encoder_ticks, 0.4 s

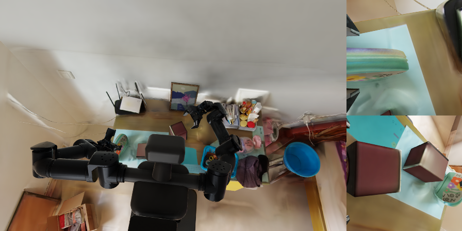R joints -44 -24 45 -56 3 -15 91, 460 -106 176, -35 58 -73, 86 51 -2, 107. L joints -55 94 -108 -122 78 13 18, 269 375 109, 45 -14 -88, -30 -95 0, 75. Camera -147 -42 1446, 46 3 -89, 10 -99 2
1551,1780,2564,1412,2085,1880,3089,107,1427,3119,815,657,2935,2198,2252,75

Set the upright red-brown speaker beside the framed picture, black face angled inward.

1551,1780,2564,1412,2085,1880,3089,107,1394,3197,870,570,2962,2282,2248,107
